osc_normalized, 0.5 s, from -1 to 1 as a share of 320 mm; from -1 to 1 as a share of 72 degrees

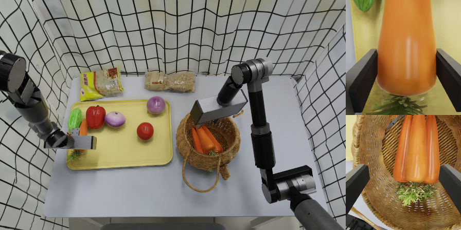R 490 -127 191, 5 15 -99, 35 -93 -13, 56. L 475 355 48, 34 14 -93, 4 -99 -14, 39. Camera 79 -8 981, 49 0 -87, 0 -100 0

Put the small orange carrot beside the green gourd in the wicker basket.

[0.000, 0.000, 0.000, 0.000, 0.000, 0.000, -0.38, -0.030, -0.004, 0.075, 0.002, -0.008, -0.004, 0.47]
